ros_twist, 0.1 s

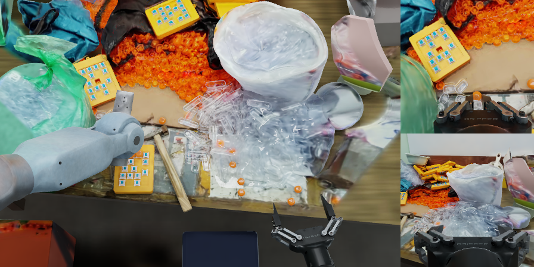R 420 -205 143, 95 17 -28, 18 -98 2, 104. L 657 205 17, 48 12 -87, -11 -97 -20, 16. Camera 127 6 1205, 39 0 -92, -1 -100 0

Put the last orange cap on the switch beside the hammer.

right_twist: {linear: {x: 0.000, y: 0.000, z: 0.000}, angular: {x: 0.00, y: 0.00, z: 0.00}}
right_gripper: {position: 0.104}
left_twist: {linear: {x: -0.001, y: -0.003, z: 0.029}, angular: {x: 0.00, y: 0.00, z: 0.00}}
left_gripper: {position: 0.012}
